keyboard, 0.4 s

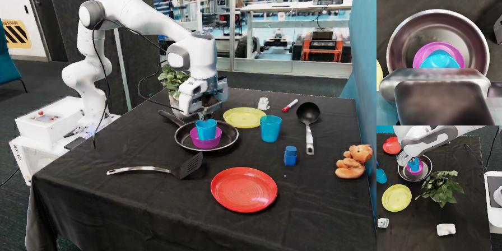R 34 416 869, 0 100 1, -78 0 -62, 17. Camera 533, -3 46 89, 100 7 0

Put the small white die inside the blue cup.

> f10 s1 x17
